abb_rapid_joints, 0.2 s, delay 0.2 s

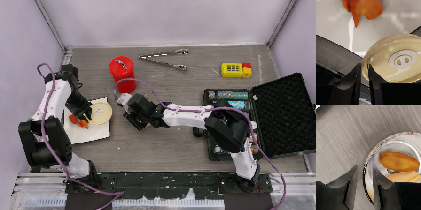R joints 60 117 80 -11 2 1, 255 137 51, 36 58 -74, 86 -52 1, 22. L joints 8 87 69 -68 -5 -37, 245 335 114, 5 9 -99, 71 -70 -3, 9. Camera -178 8 943, 50 3 -86, 0 -100 -3
T_ROB_R: MoveAbsJ [60.4,116.9,80.0,-10.6,1.8,0.6], vmax, fine, tool0;
T_ROB_R: g_MoveTo 22.2;
T_ROB_L: MoveAbsJ [8.2,87.4,68.7,-67.7,-5.0,-36.9], vmax, fine, tool0;
T_ROB_L: g_MoveTo 8.9;

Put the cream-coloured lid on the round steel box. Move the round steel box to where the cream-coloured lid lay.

T_ROB_R: MoveAbsJ [56.1,103.1,79.1,-11.9,0.9,0.1], vmax, fine, tool0;
T_ROB_R: g_MoveTo 31.7;
T_ROB_L: MoveAbsJ [1.7,86.4,72.8,-73.1,-5.7,-43.7], vmax, fine, tool0;
T_ROB_L: g_MoveTo 0.0;
